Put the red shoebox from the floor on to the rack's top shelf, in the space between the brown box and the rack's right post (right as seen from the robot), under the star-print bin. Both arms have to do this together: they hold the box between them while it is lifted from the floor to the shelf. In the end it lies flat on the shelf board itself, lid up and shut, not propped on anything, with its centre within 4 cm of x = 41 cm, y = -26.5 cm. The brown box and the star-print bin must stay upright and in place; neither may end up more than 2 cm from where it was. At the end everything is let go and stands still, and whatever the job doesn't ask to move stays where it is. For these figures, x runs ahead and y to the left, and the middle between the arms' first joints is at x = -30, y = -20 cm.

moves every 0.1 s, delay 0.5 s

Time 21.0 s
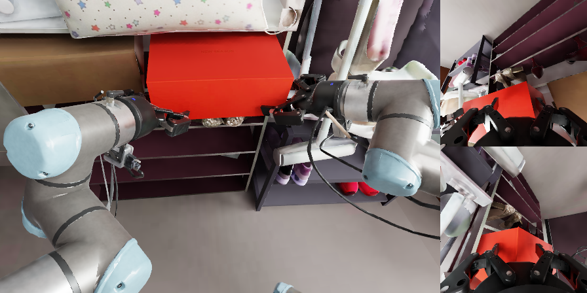C553 R533602366429547553445510417088 L478603357534552578411489545088

R495500510 L503504510
R495500509 L503504509
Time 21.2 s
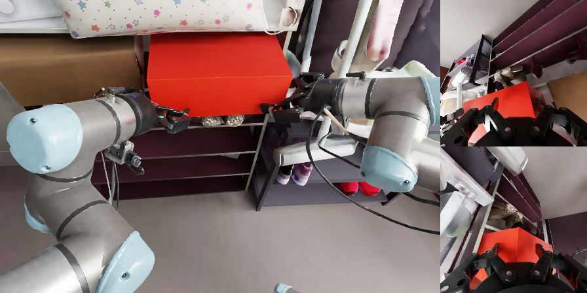C553 R533603368429547553445510417088 L478603358534552578411489545088

R495500508 L504503508
R496499507 L504503507
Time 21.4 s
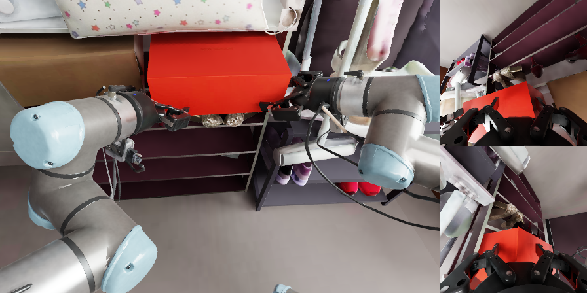C553 R533603369429547553445510417088 L478604360534552578411489545088

R496499507 L504502507
R496499506 L504502506
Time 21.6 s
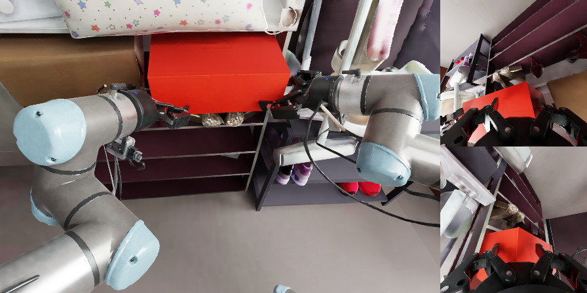C553 R532604371429547553445510417088 L477604362534552578411489545088

R496499505 L504502505
R496499504 L504502505
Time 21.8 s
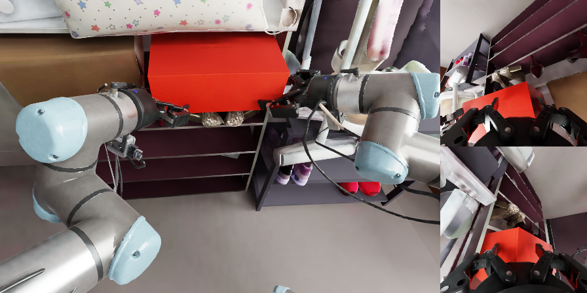C553 R532604372429547553445510417088 L477605363534552578411489545088

R496498504 L504502504
R496498504 L504502504
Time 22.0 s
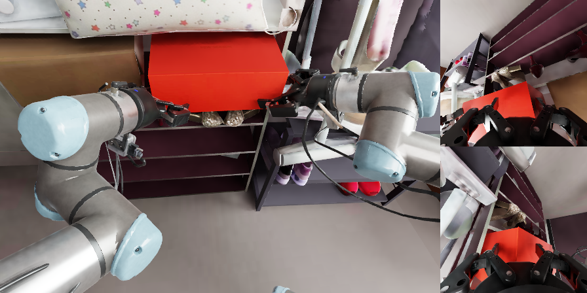C553 R532604373429547553445510417088 L477605364534552578411489545088

R496498503 L504502503
R496498503 L504502503
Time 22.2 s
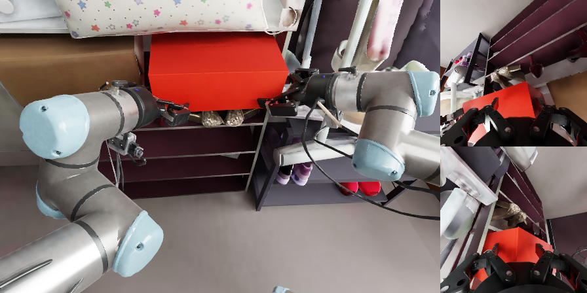C553 R532605374429547553445510417088 L477605364534552578411489545088

R496498503 L504501503
R496498503 L504501503
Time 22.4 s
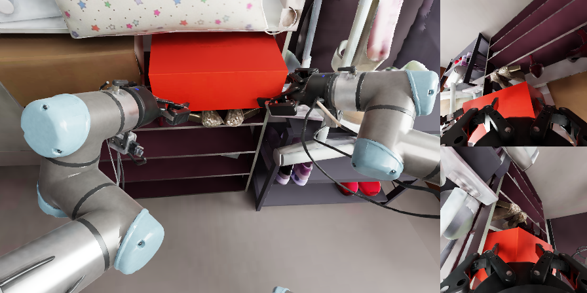C553 R532605374429547553445510417088 L477605365534552578411489545088

R495498503 L504501504
R495498503 L504501504
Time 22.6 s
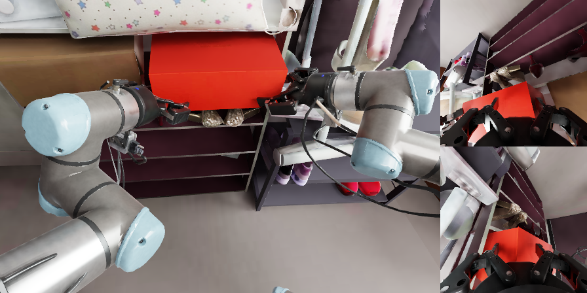C553 R532605375429547553445510417088 L477606366534552578411489545088

R495498503 L504501504
R496498503 L504501503
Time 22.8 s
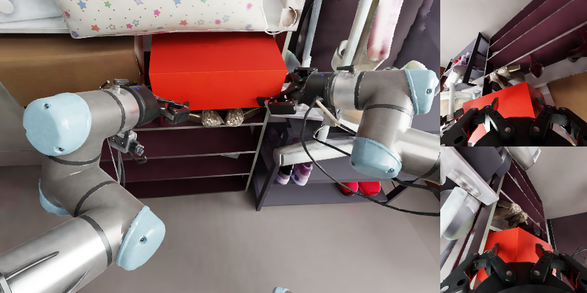C553 R532605375429547553445510417088 L477606366534552578411489545088

R496498502 L504501502
R496498501 L505501501
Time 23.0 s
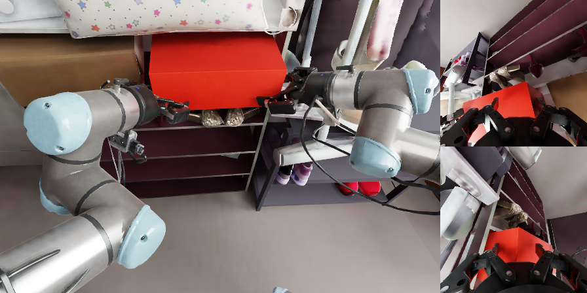C553 R532605376429547553445510417088 L477606366534552578411489545088

R496498500 L505501500
R496497500 L505501500
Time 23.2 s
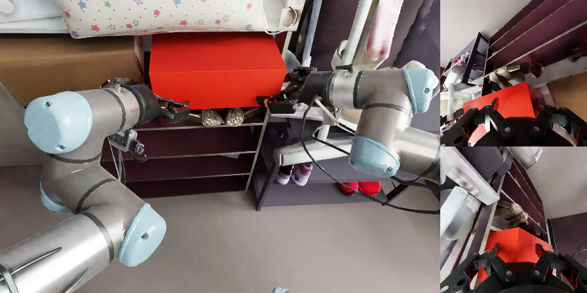C553 R532605376429547553445510417088 L477606367534552578411489545088

R496497499 L505500500
R496497499 L505500499
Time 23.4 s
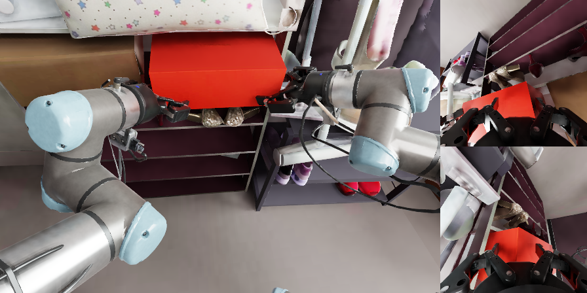C553 R532605377429547553445510417088 L477606368534552578411489545088

R496497499 L505500499
R496497499 L504500499
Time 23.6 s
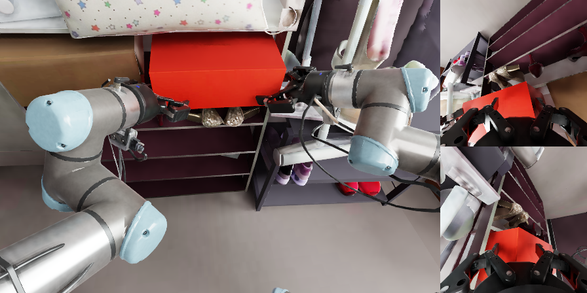C553 R532606377429547553445510417088 L477606368534552578411489545088

R496497499 L504500499
R496497499 L504500499
R496497499 L505500499
R496497499 L505500499
R500497500 L500500499
R505497500 L496500498
R507497496 L494500494
R510497493 L493500490
R512497474 L493501478499499500500
R513498456500501500500 L495501467499498499500
R510498444499502501500 L500501460497496499500
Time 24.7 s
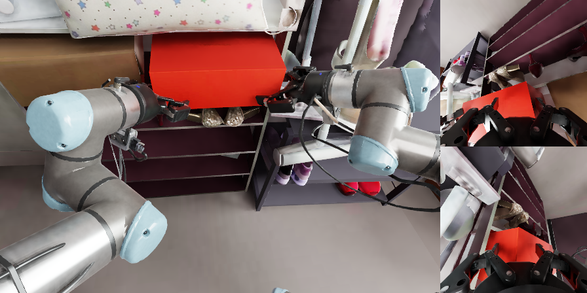C553 R532606377429547552445510417088 L477606368534552578412489546088

R507498437498502502500 L504501457495495498500
R492502447497503503500 L515505465493493498500
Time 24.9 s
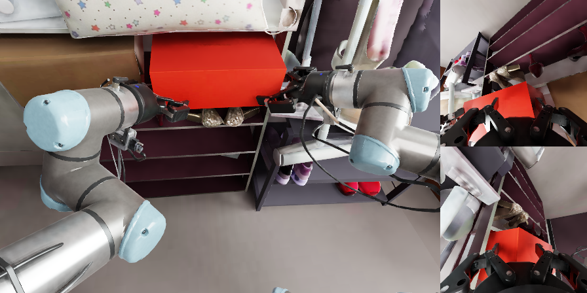C553 R533605376428546552446510417087 L476606366535552578412490546087

R479507458497504504500 L525508475492492497500
R465506476496505504500 L536507490491491497500
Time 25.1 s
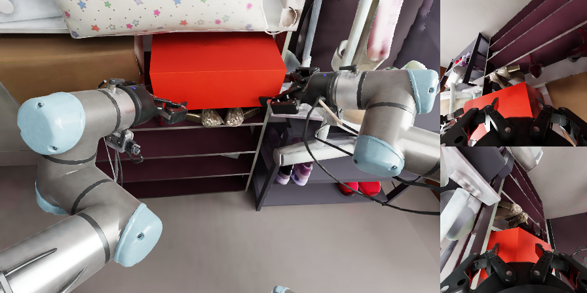C553 R534605373428546552446510417087 L476606364535552578412490546087

R456504489496505504500 L543505503490491497500
R457501504496504504500 L540502516492492497500
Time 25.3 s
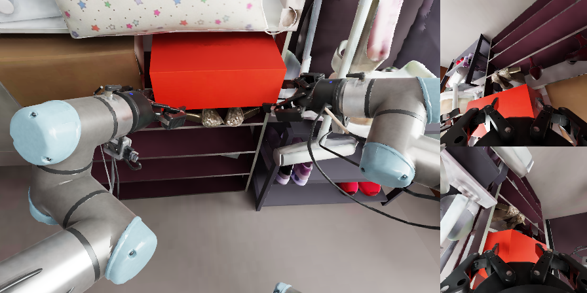C553 R536605366429546552445509417087 L476606359534553578411491545087

R462499514497503503500 L534501524493493498500
R472499523498502503500 L522501530495495499500
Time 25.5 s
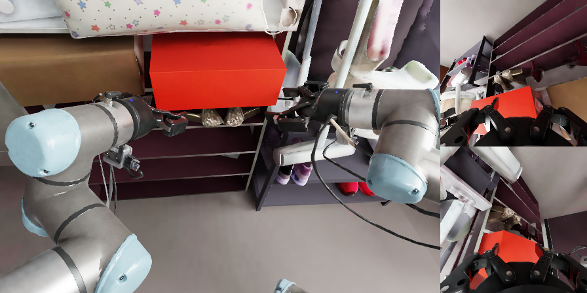C553 R534606359429546553443506418087 L479606354532555577409494541087

R481499528 L512501533497497499500
R488498533 L505501535
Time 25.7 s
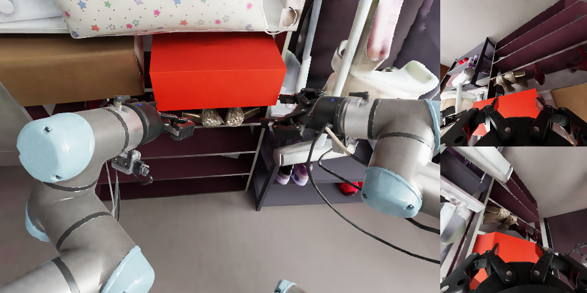C553 R530606357429546553442504419087 L482607354530557576408496539087

R492498535 L500502536
R494498537 L498501537
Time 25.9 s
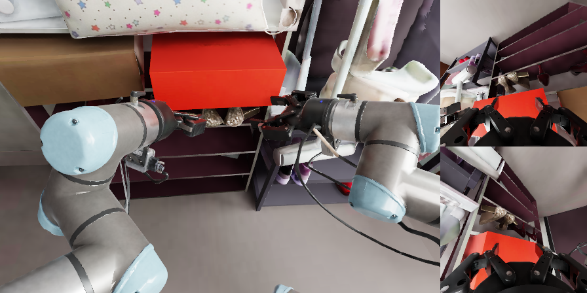C553 R525606358429546554440502420087 L487607356528559575407499536087

R495498538 L497501538
R495498535 L496501535
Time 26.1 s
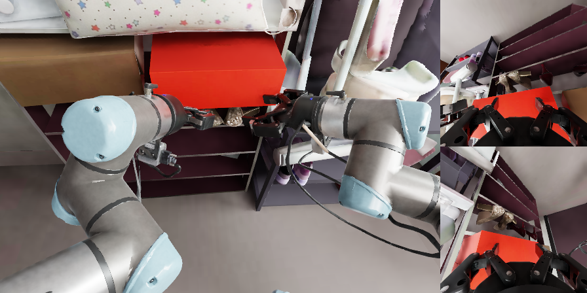C553 R521607361429545554440500420087 L490607361527561575406500534087

R496498532 L496501532
R497498526 L497502526
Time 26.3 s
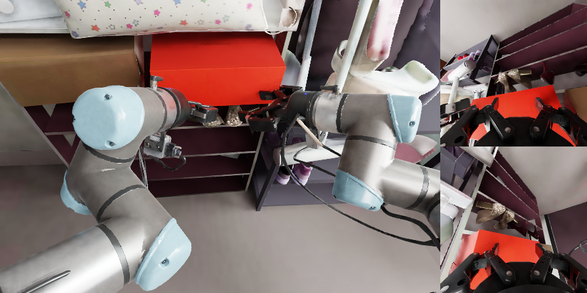C553 R520607365429545554440500420087 L490607365527561575406501533087

R498498520 L497502521
R499498514 L498502514
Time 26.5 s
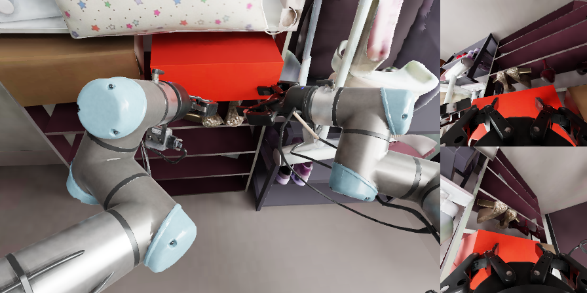C553 R520607369429545554440500420087 L490607368527561574406501533087

R499498509 L499502509
R500498505 L499501505
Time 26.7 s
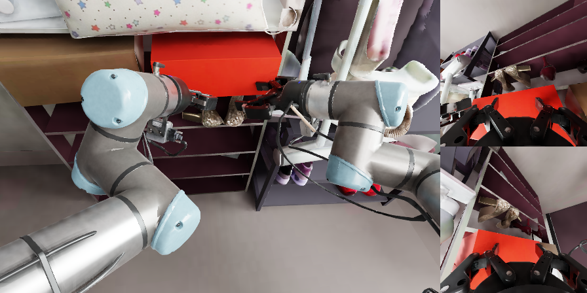C553 R519607373429545554440500420087 L490607372527561574406501533087

R500498503 L499501503
R500498501
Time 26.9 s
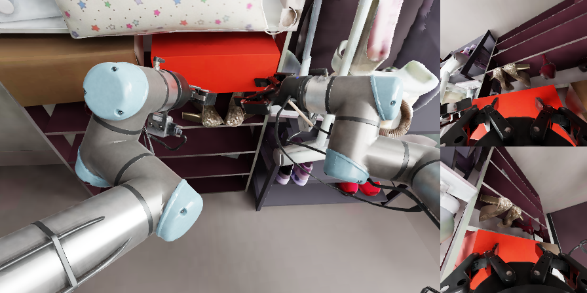C553 R519607376429545554440500420087 L489607375527561574406501533087

R500498501
hold
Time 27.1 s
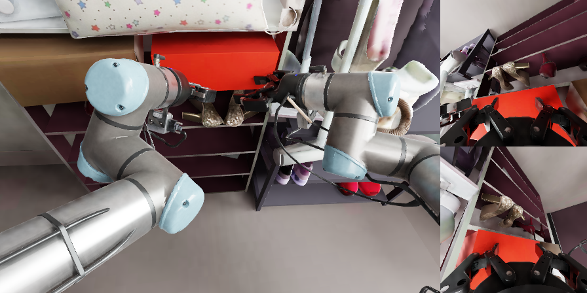C553 R519607377429545554440500420087 L489607377527561574406501533087

hold
hold
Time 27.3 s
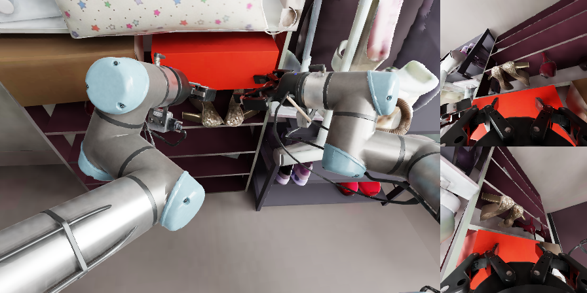C553 R519607378429545554440500420087 L489607377527561574406501533087

hold
hold
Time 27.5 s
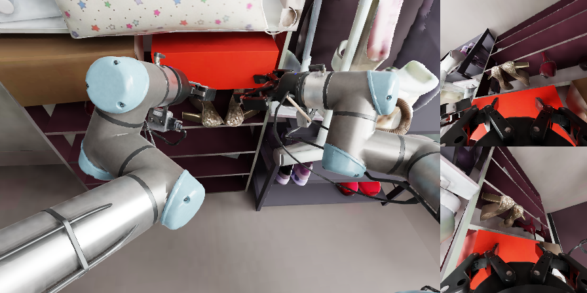C553 R519606378429545554440500420087 L489607377527561574406501533087

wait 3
R501500492 L501500492
R502500484 L502500484
R506498468 L502498467
R509497454 L502495453
R515492441 L498490439
R520489432 L495486430
R523486431 L491483429
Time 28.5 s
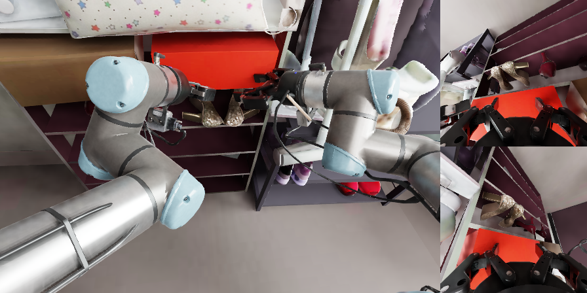C553 R519606377429545554440501420087 L489607377527561574406500533087

R525484434 L488481430
R522485445 L488483442
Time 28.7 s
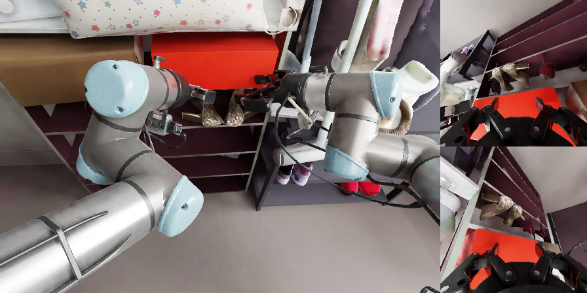C553 R519605373429545554440501420087 L489607373527561574406500533087

R519486455 L488484452
R513490469 L492489468
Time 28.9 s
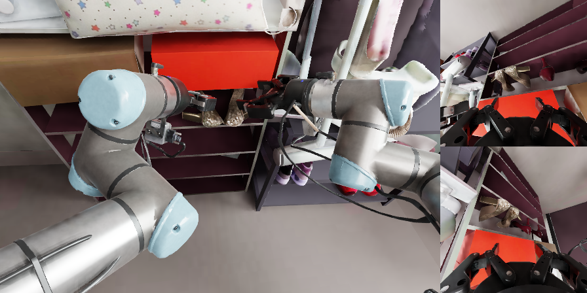C553 R521604366429545554440501420087 L489606365527561574406500533087

R508494480 L495493480
R504496489 L497496489
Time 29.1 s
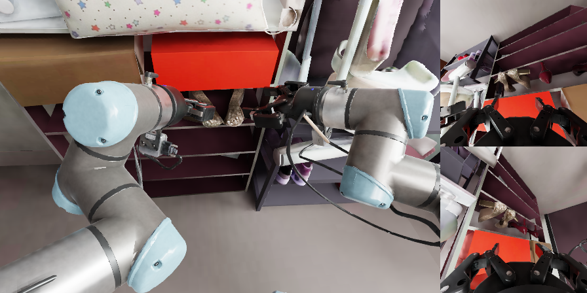C553 R525602358429545554440501420087 L488604356527561574406500533087

R502498495 L499498494
R501499498 L499499497
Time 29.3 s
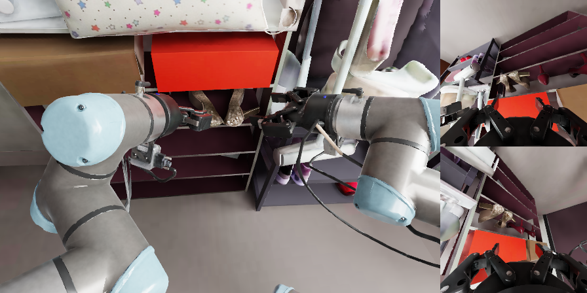C553 R527600351429545554440501420087 L486601349527561574406500533087

hold
hold
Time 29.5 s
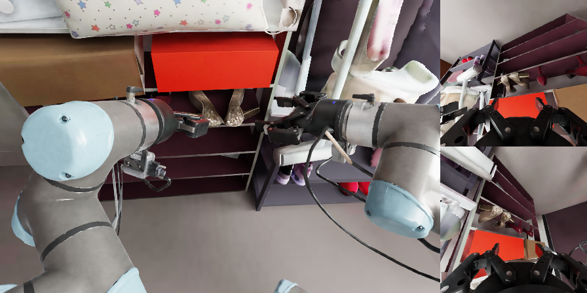C553 R529599348429545554440500420087 L485600346527561574406500533087

hold
hold
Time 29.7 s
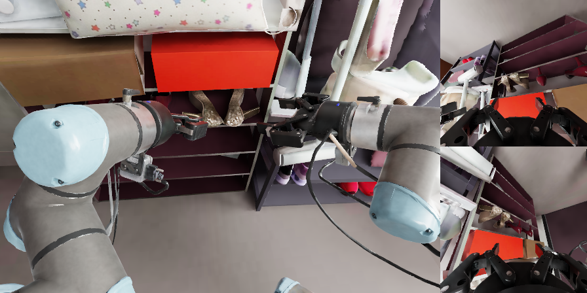C553 R529599347429545554440500420087 L485600345527561574406500533087

hold
hold
